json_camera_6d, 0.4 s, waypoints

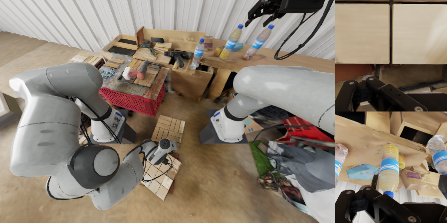R 438 -435 474, -1 2 100, -100 1 -1, 88. L -17 366 882, -1 49 87, -85 -46 25, 88. Camera 987, 0 -48 -88
{"right": {"position": [0.438, -0.435, 0.474], "rotation": [0.009, 1.000, -0.024, -1.000, 0.008, -0.007], "gripper": 0.088}, "left": {"position": [-0.017, 0.366, 0.882], "rotation": [-0.521, 0.745, -0.416, -0.854, -0.458, 0.249], "gripper": 0.088}}

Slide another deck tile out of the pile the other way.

{"right": {"position": [0.438, -0.435, 0.474], "rotation": [0.009, 1.000, -0.025, -1.000, 0.008, -0.007], "gripper": 0.088}, "left": {"position": [-0.067, 0.397, 0.863], "rotation": [-0.364, 0.801, -0.475, -0.931, -0.321, 0.173], "gripper": 0.088}}
